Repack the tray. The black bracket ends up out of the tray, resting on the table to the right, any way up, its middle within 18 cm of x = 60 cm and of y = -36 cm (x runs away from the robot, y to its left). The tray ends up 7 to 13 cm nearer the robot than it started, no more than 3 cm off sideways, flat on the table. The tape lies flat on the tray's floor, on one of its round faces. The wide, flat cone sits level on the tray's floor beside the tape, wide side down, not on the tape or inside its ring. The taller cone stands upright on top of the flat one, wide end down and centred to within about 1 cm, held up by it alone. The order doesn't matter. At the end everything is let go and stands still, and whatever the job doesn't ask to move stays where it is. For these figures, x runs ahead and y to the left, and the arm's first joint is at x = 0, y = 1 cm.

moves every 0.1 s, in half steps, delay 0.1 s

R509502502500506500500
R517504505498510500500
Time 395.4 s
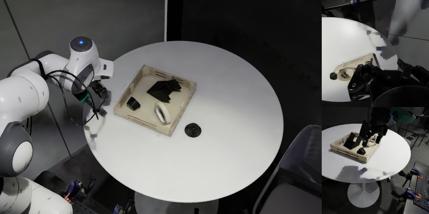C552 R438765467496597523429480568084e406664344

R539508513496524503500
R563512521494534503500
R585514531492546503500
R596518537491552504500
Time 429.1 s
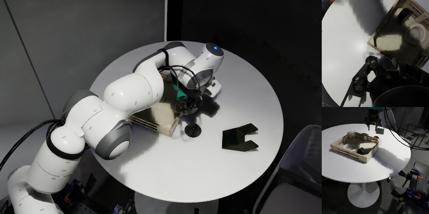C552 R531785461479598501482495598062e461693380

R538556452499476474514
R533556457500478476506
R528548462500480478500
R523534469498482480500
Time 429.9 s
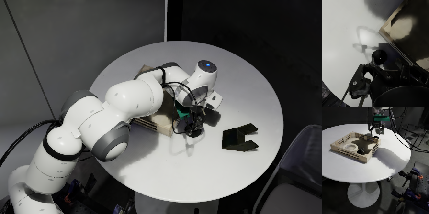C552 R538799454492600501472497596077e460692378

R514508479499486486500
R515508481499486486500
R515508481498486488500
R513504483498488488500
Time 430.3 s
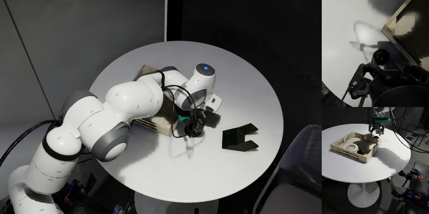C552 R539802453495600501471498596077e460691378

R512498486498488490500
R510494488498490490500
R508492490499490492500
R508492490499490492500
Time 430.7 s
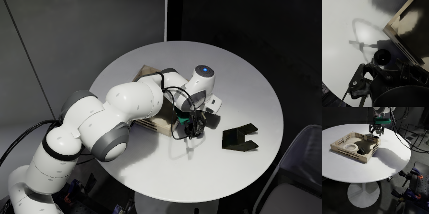C552 R540803452496600501470498595077e460691377

R508492490499490492500
R508492490499490492500
R508492490499490492500
R508492490499490492500
R506492491499492492500
R503494493499494494500
R499496496
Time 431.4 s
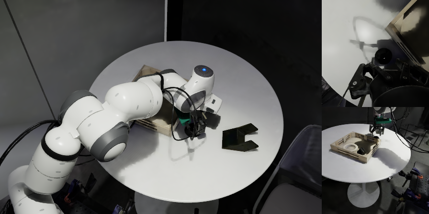C552 R541802451499600500467499594077e460691377

hold
hold
hold
hold
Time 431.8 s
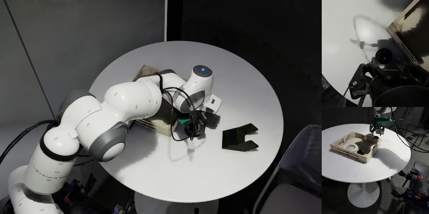C552 R541802451499600500466500594077e459690377

hold
R500506502
R498512502
R498514502
R499518504
R501522504
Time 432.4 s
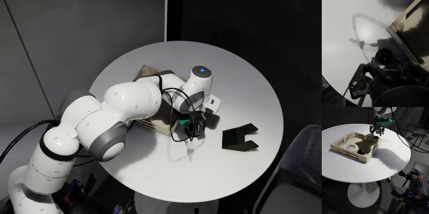C552 R540803451500600500465500594077e459690377

R503522504
R503524506
R505528507
R505528507
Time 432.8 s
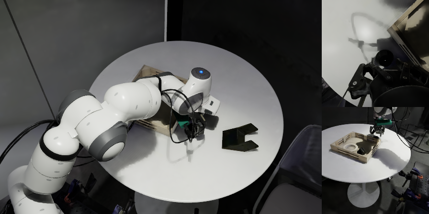C552 R540804450500600500465500594077e459690377

R506530509
R506530509
R506526509
R506524509
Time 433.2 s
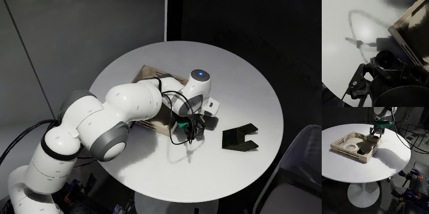C552 R540807450500600500465500594077e459691377

R508522509
R507520507
R507520507
R506520509
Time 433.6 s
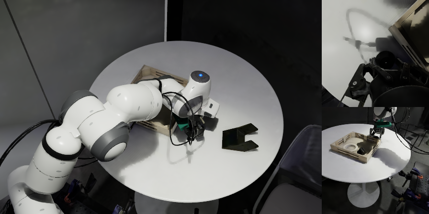C552 R540809450500600500465500594077e460691378

R506520509
R506522509
R506522509
R505522507
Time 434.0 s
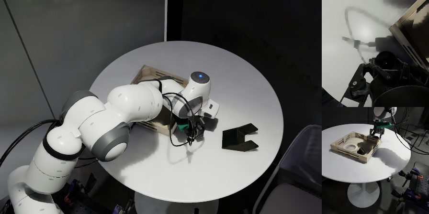C552 R540810450500600500465500594077e460692378

R505522507
R505520507
R505522507
R505524507
R505526507
R505530507
R505530507
R505530507
R503530508
R503530508
R500500500500500500500
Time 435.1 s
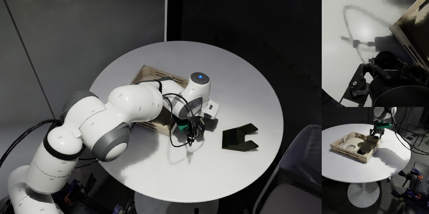C552 R540810450501600500465500594077e460692378

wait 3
R500500500500500502460
R500498500500502502460
R500500498498502502460
R498502498498502502460
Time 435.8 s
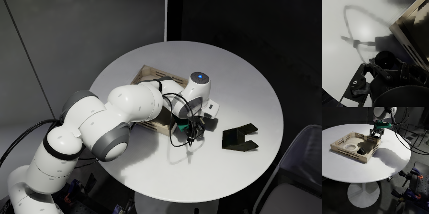C552 R540810451501600500465500594073e460692378

R496488501498502502460
R494476501498504502460
R485440509498506502490
R475404517498510502490
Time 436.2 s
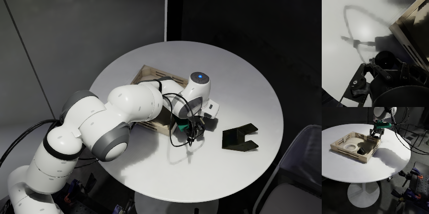C552 R540810451501600500465500594073e460691378

R451376531499516504490
R431362545499520504490
R415384556501522506490
R407414560501522506490
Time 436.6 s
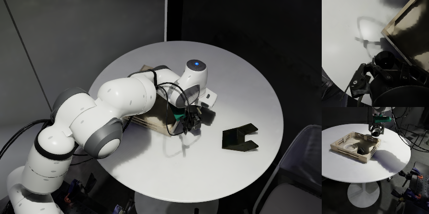C552 R535793456502600499470501595073e454686377

R407440558501520506490
R428466538501516508490
R428488538501518508490
R426500538501520508490
